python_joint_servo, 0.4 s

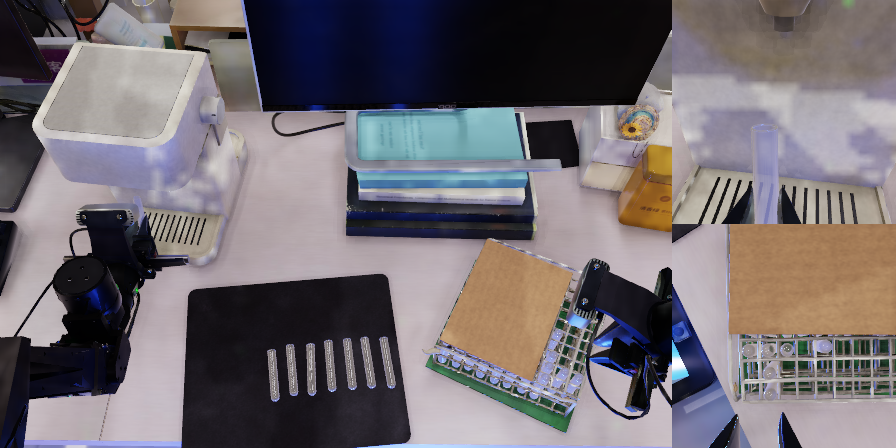R joints -9 84 74 -71 -26 -71, 290 -268 162, 17 41 -90, 91 -42 -2, 17. L joints 3 110 44 57 4 0, 502 318 100, 98 -1 -22, -1 -100 3, 10. Camera 3 -1 866, 54 4 -84, 2 -100 -4
right.servo_j([-0.152, 1.466, 1.290, -1.232, -0.459, -1.238])
right.gripper.move(0.017)
left.servo_j([0.060, 1.921, 0.764, 0.990, 0.066, -0.007])
left.gripper.move(0.010)

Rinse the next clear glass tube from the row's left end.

right.gripper.move(0.018)
left.servo_j([0.068, 2.110, 0.819, 1.364, 0.124, -0.013])
left.gripper.move(0.005)
